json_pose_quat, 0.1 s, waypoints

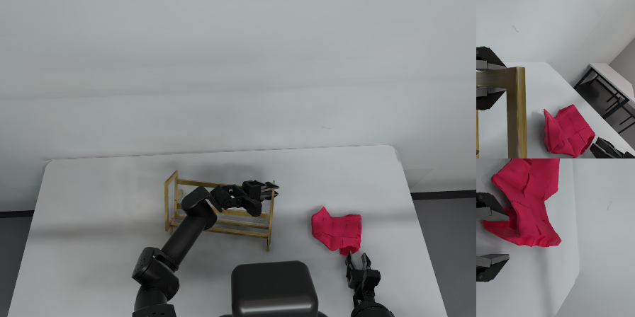R 278 -389 47, 92 -16 -36, -18 -98 0, 44. L 502 -81 197, 25 -89 -38, -69 11 -72, 20. Camera 33 54 1348, 47 -1 -88, -4 -100 -1
{"right": {"position": [0.278, -0.389, 0.047], "rotation": [0.048, 0.822, -0.075, 0.562], "gripper": 0.044}, "left": {"position": [0.502, -0.081, 0.197], "rotation": [0.114, 0.384, -0.735, 0.547], "gripper": 0.020}}

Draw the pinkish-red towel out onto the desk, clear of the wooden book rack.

{"right": {"position": [0.251, -0.384, 0.067]}, "left": {"position": [0.500, -0.086, 0.188], "rotation": [0.108, 0.383, -0.740, 0.543], "gripper": 0.000}}
